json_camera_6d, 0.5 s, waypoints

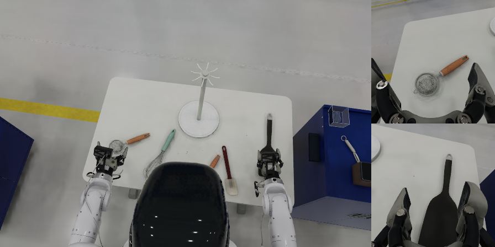R 362 126 1213, 4 -77 64, 99 -6 -14, 72. L -306 93 1188, 15 -81 56, 97 22 6, 115. Camera 1292, 0 -41 -91
{"right": {"position": [0.362, 0.126, 1.213], "rotation": [-0.149, -0.638, -0.755, 0.988, -0.063, -0.142], "gripper": 0.072}, "left": {"position": [-0.306, 0.093, 1.188], "rotation": [0.172, -0.535, -0.827, 0.973, 0.223, 0.059], "gripper": 0.115}}

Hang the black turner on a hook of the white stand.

{"right": {"position": [0.427, 0.010, 1.343], "rotation": [0.072, -0.837, -0.543, 0.991, 0.120, -0.054], "gripper": 0.050}, "left": {"position": [-0.306, 0.093, 1.188], "rotation": [0.172, -0.535, -0.827, 0.973, 0.223, 0.059], "gripper": 0.115}}
